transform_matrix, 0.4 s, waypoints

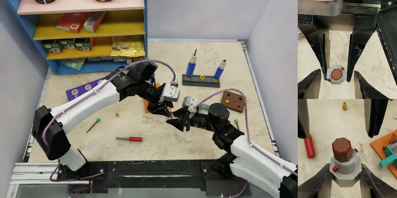R 185 -68 162, 34 92 -17, 94 -35 -1, 28. L 184 -61 236, -24 -83 -51, -96 28 0, 34. Camera -165 22 949, 49 0 -87, -1 -100 0
right matrix: 0.063 0.938 0.342 0.185 0.154 -0.348 0.925 -0.068 0.986 -0.006 -0.166 0.162; gripper: 0.028
left matrix: -0.140 -0.961 -0.238 0.184 -0.489 0.276 -0.827 -0.061 0.861 0.000 -0.509 0.236; gripper: 0.034

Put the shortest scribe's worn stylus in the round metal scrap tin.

right matrix: 0.063 0.938 0.341 0.185 0.154 -0.347 0.925 -0.068 0.986 -0.006 -0.166 0.162; gripper: 0.000
left matrix: -0.116 -0.972 -0.204 0.187 -0.517 0.234 -0.824 -0.065 0.848 0.010 -0.529 0.221
